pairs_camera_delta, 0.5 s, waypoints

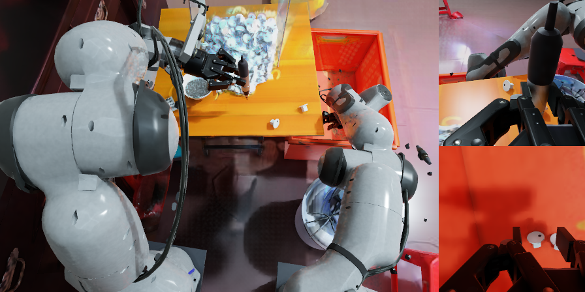R 490 -95 1276, -26 27 93, 93 33 16, 46. L 65 -194 782, 95 29 10, -23 90 -36, 26. Camera 1310, -7 -38 -92

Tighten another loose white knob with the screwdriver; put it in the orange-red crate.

R: position x=-15 y=-51 z=-165 rotation rx=+8.5 ry=-7.3 rz=-28.3 grip=-1 | L: grip=-26
